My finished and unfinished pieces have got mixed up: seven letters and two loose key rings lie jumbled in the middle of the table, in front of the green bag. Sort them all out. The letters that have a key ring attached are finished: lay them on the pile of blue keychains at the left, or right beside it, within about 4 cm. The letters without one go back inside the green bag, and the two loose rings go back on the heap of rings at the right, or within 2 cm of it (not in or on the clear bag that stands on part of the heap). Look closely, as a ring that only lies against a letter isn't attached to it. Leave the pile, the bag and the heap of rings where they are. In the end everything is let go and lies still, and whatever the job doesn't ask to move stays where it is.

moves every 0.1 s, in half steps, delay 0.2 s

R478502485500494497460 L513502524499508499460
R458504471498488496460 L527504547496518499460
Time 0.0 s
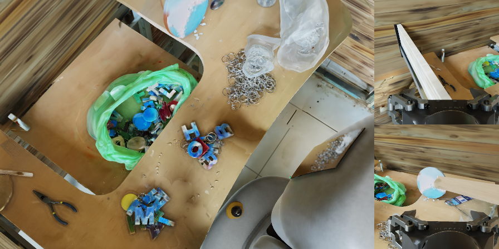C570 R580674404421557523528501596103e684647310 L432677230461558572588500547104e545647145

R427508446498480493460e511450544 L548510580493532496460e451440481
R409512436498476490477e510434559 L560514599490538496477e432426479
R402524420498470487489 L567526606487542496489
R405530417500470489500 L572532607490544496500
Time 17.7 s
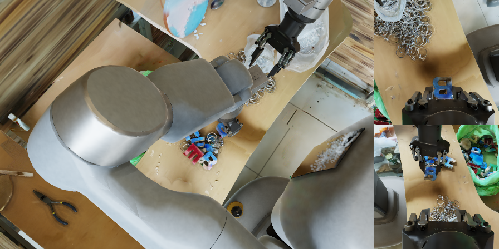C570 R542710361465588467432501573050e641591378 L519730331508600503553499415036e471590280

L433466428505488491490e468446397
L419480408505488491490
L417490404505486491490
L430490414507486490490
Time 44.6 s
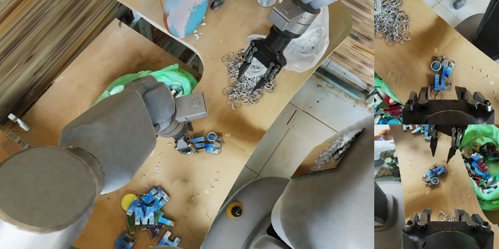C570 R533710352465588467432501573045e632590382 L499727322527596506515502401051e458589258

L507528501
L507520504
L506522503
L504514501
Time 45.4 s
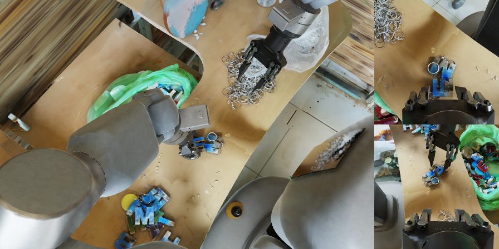C570 R533710352465588467432501573045e632590382 L502737322529595507512503401051e455598260

hold
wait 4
L500500500500500500460
L500500500500500500460
L500500500500500500460
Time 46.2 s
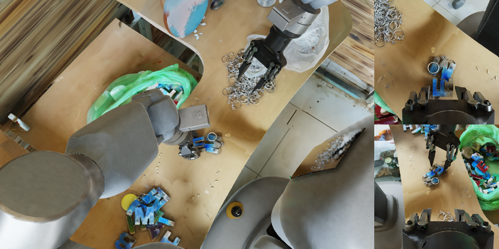C570 R533710352465588467432501573045e632590382 L502737322529595507513503401046e454599259

L500500500500500500461
L500500500500500500461
L500500500500500500461
L500486500
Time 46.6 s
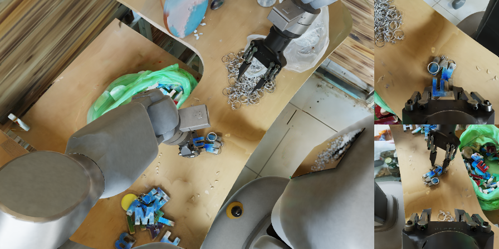C570 R533710352465588467432501573045e632590382 L502737322529595507513503401040e454598259

L500470500
L503444500
L503430497
L498440490499490501490e499470455
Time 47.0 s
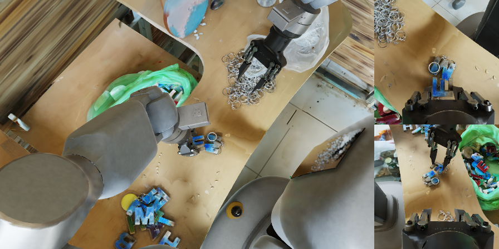C570 R533710352465588467432501573045e632590382 L502733322529596507513503401040e454596257

L494456480497478503490e493480449
L497474472494462503490
L495480473493450504490
L495488468493448504490
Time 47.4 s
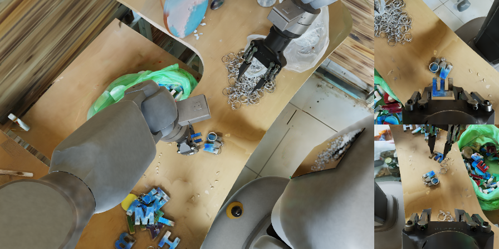C570 R533710352465588467432501573045e632590382 L500723319526596509526502403040e454591249

L494490466494448506490
L494490463492448506490e504482470
L494490463493448504490e508476480
L488492466493454507490
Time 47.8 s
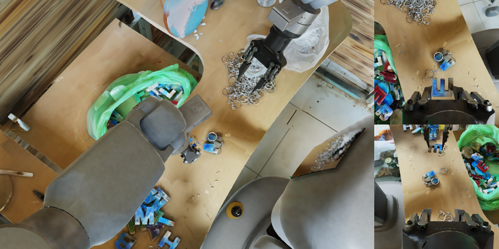C570 R533710352465588467432501573045e632590382 L497720314519597513558499418040e452591240

L491494463492456506490
L498494476494468503490
L497498480497480503490e521462512
L498500487499490501490e519468515
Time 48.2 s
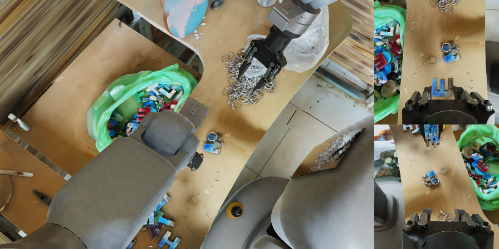C570 R533710352465588467432501573045e632590382 L495718307510599513585498447040e453587236

L498498493
L501500499
hold
hold
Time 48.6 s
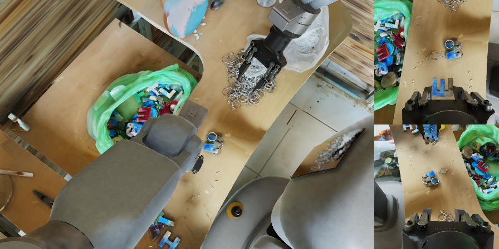C570 R533710352465588467432501573045e632590382 L494718305508599513588499453040e456583237

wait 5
L501502490499490501490
L504504482497478500490
L509508470494462500490e517472519
L509510462494450500490e526462531
R487510482504506493489 L507510455492448503490
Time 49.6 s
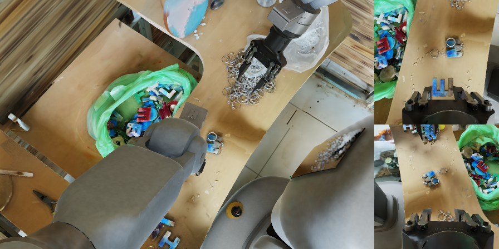C570 R533710352465588467432501573045e631589383 L495719302507599512594498465040e456582237

R471518464510514484489 L510512452492446500490
R456528430516520474492 L513512454492446500490
R447538413520524467500 L513512452492446500490e500504511
R448540404519522466500 L514512453493446502490
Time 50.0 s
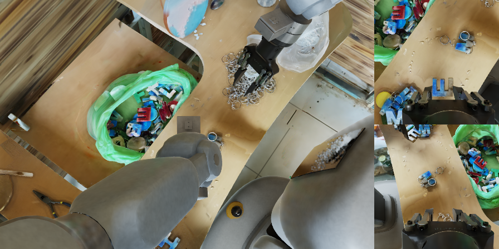C570 R529712348470592475440502580036e619587384 L497721293501600509600498505040e459578241

R446540412519522468500e256476449 L513514452492444500490
R453530439516516477500e303464425 L512514456493446499490e471546481
R462520464514510486500 L506514464494446500490e427632417
R480510486507506493500 L502520472494458497490
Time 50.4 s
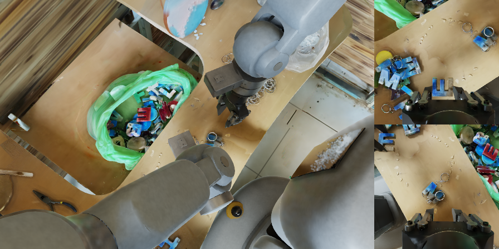C570 R519720331490599492456503590035e577583382 L499723283498600503589501545040e458581241

R490502496e468470461 L497526475497470494490
Re481462462 L467532494500486500490e482556455
R499498507 L453542500e482564452
R500500506 L462542505
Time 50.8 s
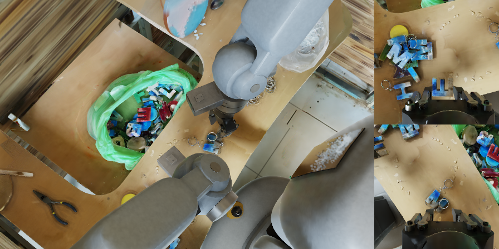C570 R515722327495600496460502591035e561579373 L498727278498600499575502567040e449598230

L475538501
Re490482479 L479534502
Re490480476 L482536502e493544485
R499498504 L489522500499498499514e494538483
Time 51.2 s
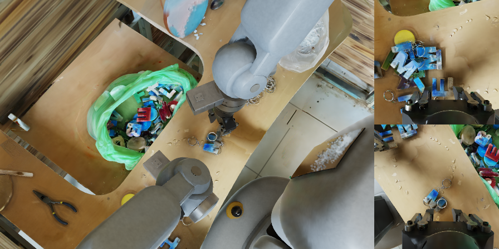C570 R515722328494600496460501591035e560577371 L492734278498600499574502567040e447606225

L497508500499498499507
L497500503500500500505
hold
hold
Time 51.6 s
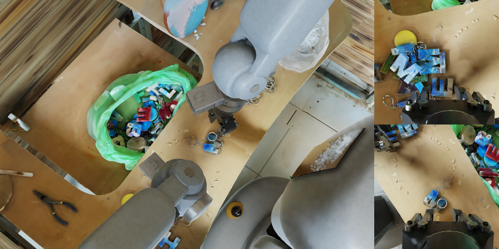C570 R515722328494600497460501591035e559575369 L490738278498600498573502568047e446611223

hold
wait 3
Le498510490
Le498510490
hold
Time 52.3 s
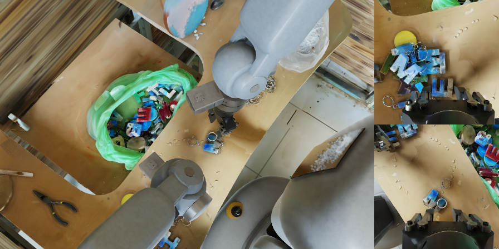C570 R515722328494600497460501591035e559575368 L490738278498600498574502568047e446611223

hold
hold
R499524499500508500500 L500482500
R499548499500514500500 L500466500
R503560497499514499500 L502448504
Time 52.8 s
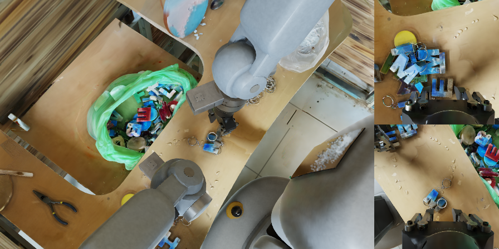C570 R515722328494600497461501592035e558576368 L490738278498600498573502568047e446612222

R501556499499512499500 L501440501e508492457
R500544500500508500500e489554526 L501448501e505504457
R501532499e498548528 L506462500
R501520496 L506482500
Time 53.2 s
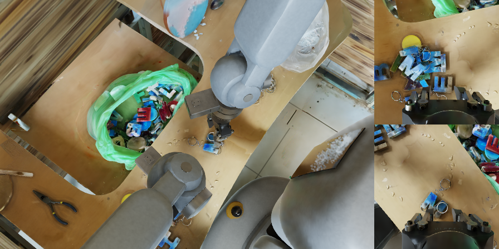C570 R515732328494600497469501595035e553583370 L489728278498600498573503568047e447609217

R500514497 L501494501
R499508499
Re503510508 Le500512492
Re504508507 Le500512492
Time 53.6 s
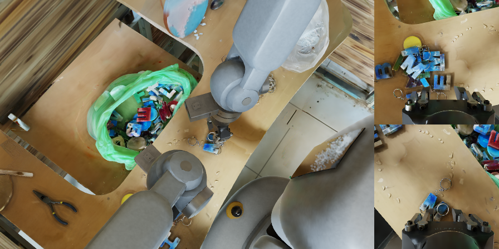C570 R515736328494600497470501595035e552589373 L489724278498600499573502568047e447609214

hold
hold
hold
R500502500
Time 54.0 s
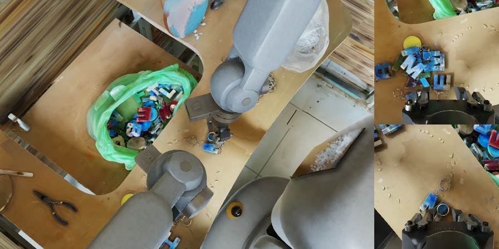C570 R515737328494600497470501595035e552590373 L490724278498600499573502568047e447610213

hold
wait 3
R501502501500500500464
R501502501500500500464
R501500501500500500476
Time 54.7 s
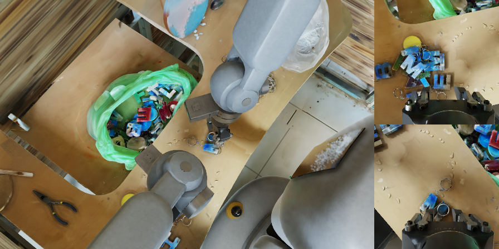C570 R515737327493600497470501595030e552590373 L490724278498600499573502568047e447610213

R501500501500500500477
R501500501500500500477
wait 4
R500484500 L499496504506510500500
R499468499 L497494509508518500500
R504452510 L499490513511530500500
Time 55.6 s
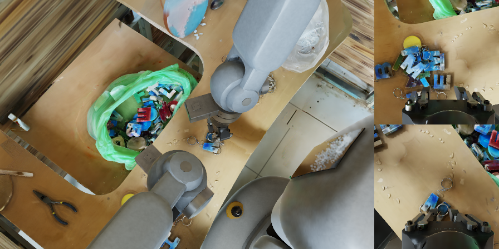C570 R515736328494600497470501595024e553590374 L489724279498600499575502567047e447610212

R513444521 L495488517514542500500
R534454552501498499490 L495488517518546498500
R548468574 L493488519518548498500
R544480567e555454497 L496486518518548498500
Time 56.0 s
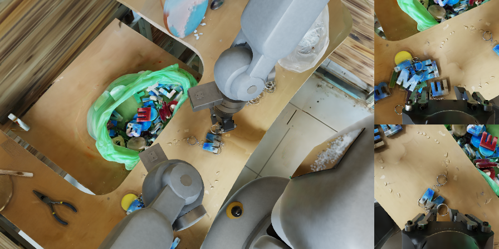C570 R517728332494600497470501595024e560583374 L488722282499600510589496545047e449610205

R532486547499502499490e526452478 L495486520520548500500
R513490524 L493486521520548500500e521416495
R503496508 L488486516516548501500e520428497
R497496497e481478474 L481486517517548502500
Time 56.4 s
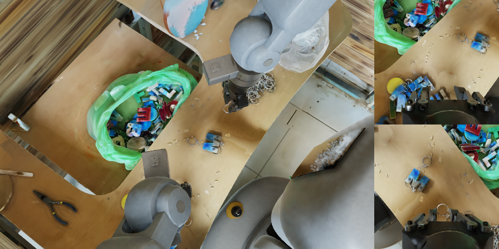C570 R525724344495600497470501595024e570575374 L487720287507597524599491508047e454609194

R497496497e477476469 L483486520518548501500
L485488519518546498500e511470497
L484486523518546498500e506454517
R498500496 L481488517516542501500
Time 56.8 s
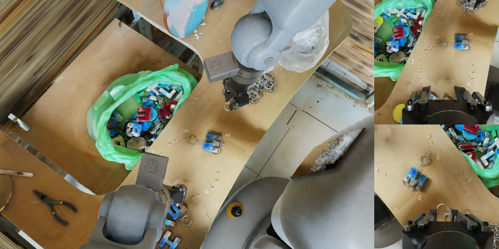C570 R525724345495600497470501595024e568572371 L486717292517593533595493470047e457601191

L482490516516538501500
Re485488483 L486494512510526501500
Re488488483 L486496509506516500500
L493498504503508500500
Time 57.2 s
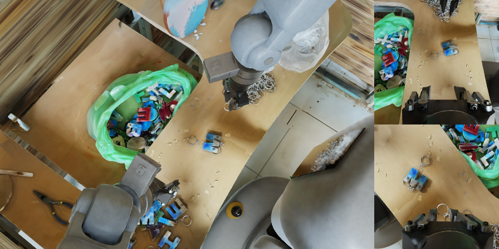C570 R525724344495600497470501595024e568572371 L484715296528589537583497444047e457596194

L493500502
hold
hold
hold
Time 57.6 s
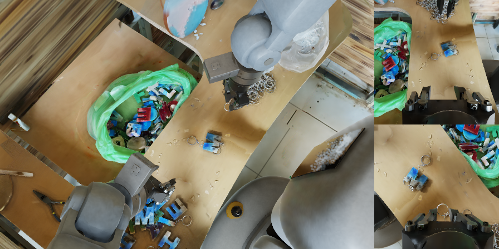C570 R525724344495600497469501595024e567571369 L483714297530588537579499438047e457595195

hold
hold
hold
R510500524501500499490 L507504507499510504512
R521500548 L514508514499520507512
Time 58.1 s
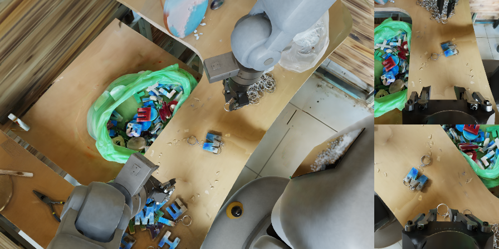C570 R525724344495600497470501595024e567570369 L483714297530588537579499438047e457595196

R526512569501502496490 L526510528497534511509
R527524573 L532512533496542513500
R518542556 L539512540495548514500
R513554532e473534513 L540516539493550516500
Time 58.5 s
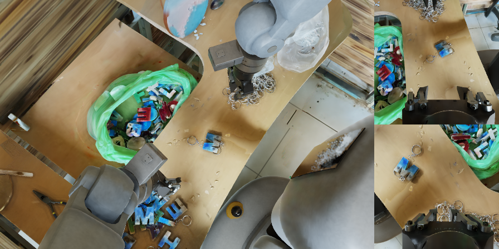C570 R529725353497600497469501595024e570571371 L486716301530591530566503425058e455591208

R507548513e466530506 L541514542495552517500
R506538508 L539514540495550517500e505492613
R499520504501500499514 L541514542495550517500e512498611
R500508503501500499507 L541516542496550516500
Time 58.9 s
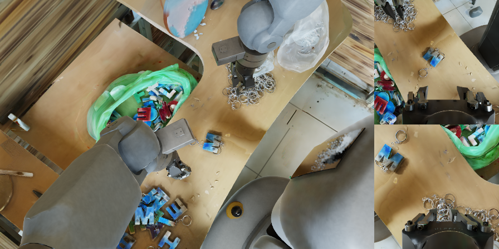C570 R531734359497600497470502595024e568576374 L494718309527595515534505406058e454586233

R499500501500498500505 L541516544496552516500
L539514543495550517500
L536512540495546514500
L533512535496540513500e520526569
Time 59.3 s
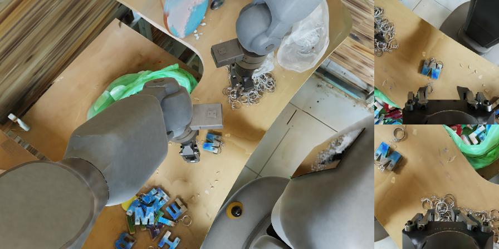C570 R531736359498600498469502595030e566577374 L503722318518598502497503400058e459585255

L523508528499528510500e501536540
L522506521499518504500
L510502510499508501500
L504500504e494512500
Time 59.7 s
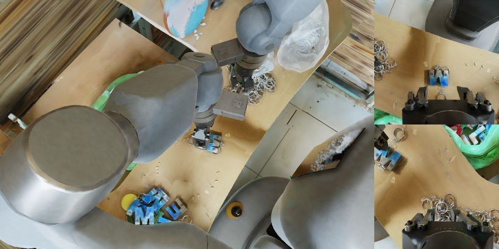C570 R531736360498600498469502595030e566578374 L509723324509600496471499404058e463588269

Le491510495
hold
hold
hold
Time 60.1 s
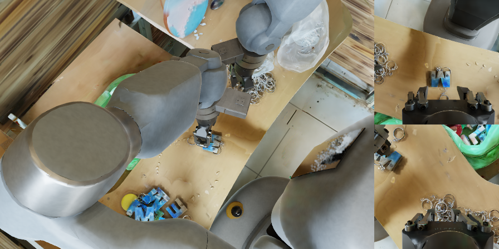C570 R531736360498600498469502595030e567577374 L509724325509600496469499405058e463590270

R500484500 L504520501
R500466500 L509540503497500500500
R500448500 L510552498494500503500e485564522
R501440499 L508552500e481574515
R499450499 L513540498
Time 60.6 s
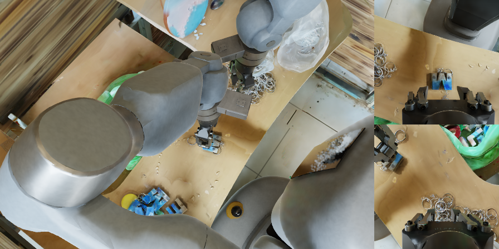C570 R531731360498600498469502595030e569574373 L510729325508600495469497405058e463593273

R499462499 L507528498
R501480496e499476477 L503524500e486544497
R500492497e491484480 L501526496e481554493
L504514498
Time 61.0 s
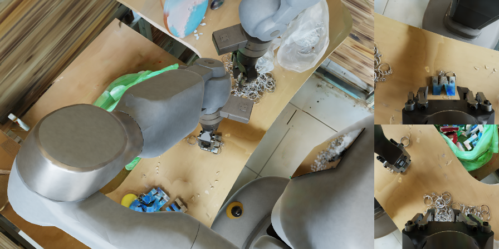C570 R531723360498600498469502595030e574568370 L512736325507600494469497405058e461603275

L501504501
hold
hold
R506492497497494506500 L500500500499500499460
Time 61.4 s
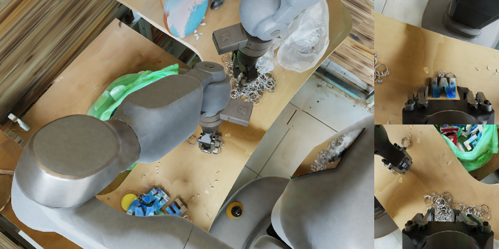C570 R531722360498600498469501595030e573566368 L512738325508600494469497405058e459609274

R508486494493488513500 L500500500499500499460
R515478493488480521500 L500500500500500500460
R520472491485474527500 L501500499500500500460e487528488
R525468491482472530500 L501500499500502500460e484534485
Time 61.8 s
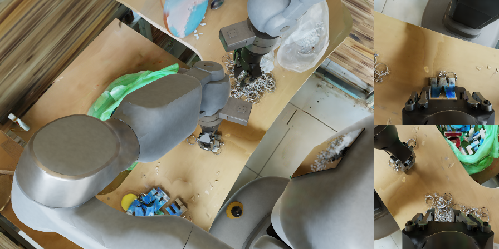C570 R532720359491599494462502593030e580565369 L512738325508599494469496405047e458609273

R524466490482470530500 L506502497499500499460
R521468492482474527500 L503484500
R517470494485476524500 L497466500
R511480503491482519500 L497440500e485492469
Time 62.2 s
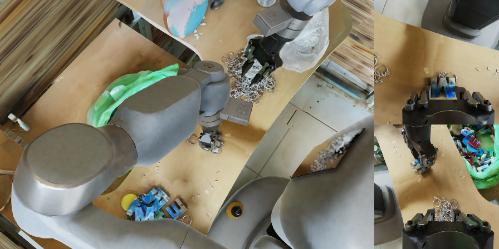C570 R535715357475595480444503583030e598564372 L512738325508599493469496405047e457612272

R507486504493488513500e550516509 L496424499e482488461
R503492503496496507500e533512506 L478430482503488500490
R499496504 L460440461503474500490
L435460432501462501490
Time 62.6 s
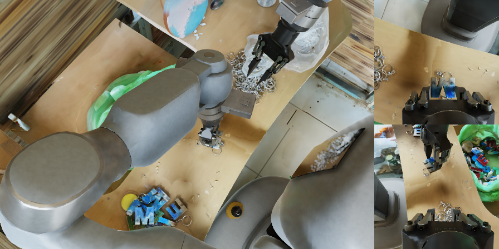C570 R538711356466588467432501573030e611567374 L512728325508599493469495405047e455609268

L427474420501456501490
L439488428500464500490
L459490447500474500490
L478494474501486501490
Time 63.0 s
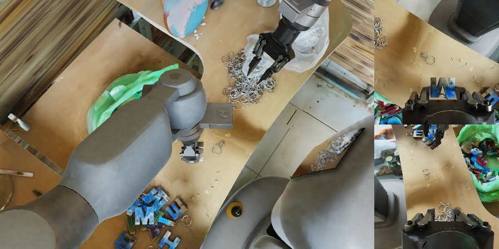C570 R538710356465588467432501574030e612567374 L500719313509600497495497400047e449604246

L491498489
L497500497
L493500499
L493500499
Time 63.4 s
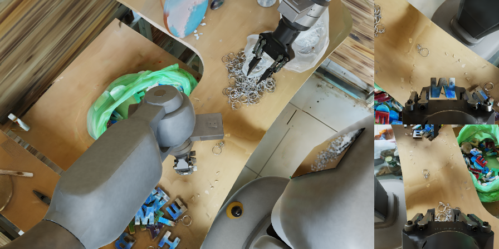C570 R538710356465588467432501574030e612567374 L495718307510599498506498400047e447604236

hold
hold
hold
hold
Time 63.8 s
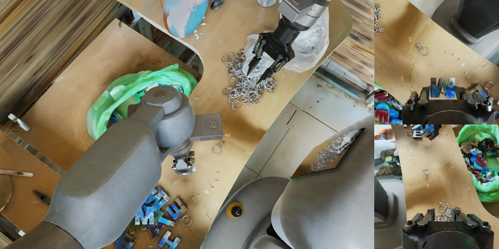C570 R538710356465588467432501574030e612567374 L495718307509600498507498400047e447604235

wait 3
R488508480504500496500 L478500485
R478516462508500491500 L456500471
R470526424511496486500 L427502449
R463536406514496480500 L409502438
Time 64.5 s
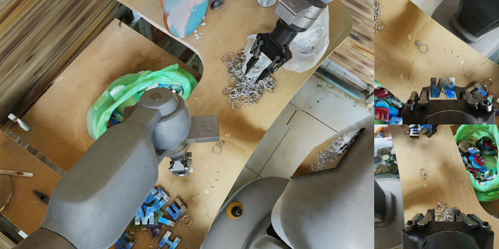C570 R536711355466589470433500575030e608567374 L491718305509600499507498400047e447605231

R458538388515496478500e369520507 L397502432
R456540386515496478500e356534500 L391502432
R459538392514494480500 L388508432500494500490
R461536405514494483500 L387512433500490500490
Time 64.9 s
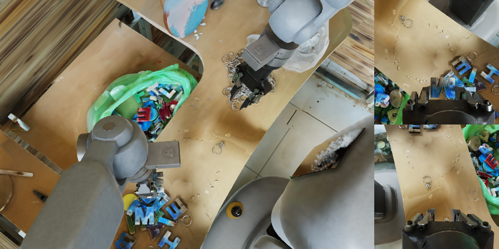C570 R527717339478596481434500575030e586568374 L473719292509600498506498400047e449605212

R469526431510496487500 L387520436499480501490
R478518451507498490500 L385524440497472503490
R488510478504500496500e469520495 L421534452497474503490
R497504489e495514509 L454544461499478501490
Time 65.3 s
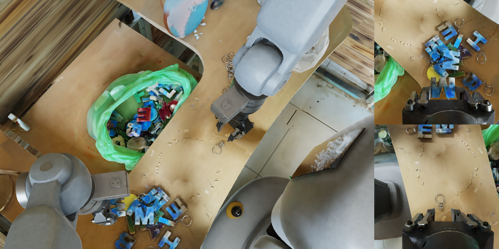C570 R520723323489599489433501574030e562573369 L451722279509600499515498401047e452608197

R503502497 L505548477499488499490
R501500496 L532544492
R503502497 L541538500
R503502497 L534540496
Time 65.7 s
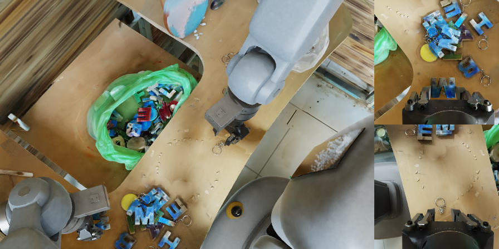C570 R519724321490599491433500574030e559575368 L444729273508600500528497404047e453611193

L524536498
L521532501
L513520498500502500514
L507508498500502500508
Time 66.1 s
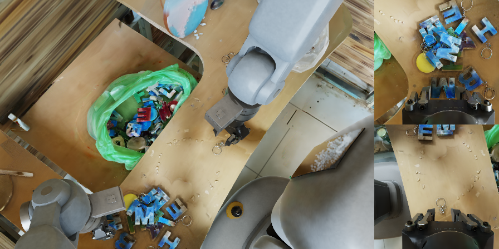C570 R519724321490599490433500574030e559575368 L449736273508600499528497404047e452613196

L504504498500502500506
L504502498
L504502498
hold
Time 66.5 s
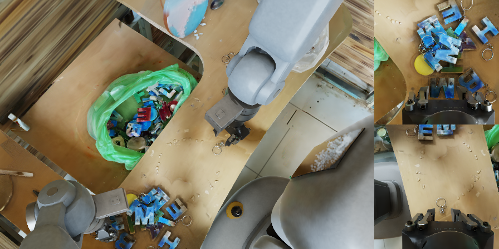C570 R519724321490599490433501574030e558576368 L450738273508600499527497404054e452613196

hold
L501498501
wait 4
R498524496500500500506 L500474500
R496548493500498500506 L500450500
R496558493 L497426503503498497516
R494556494e474564522 L497414500503500494516
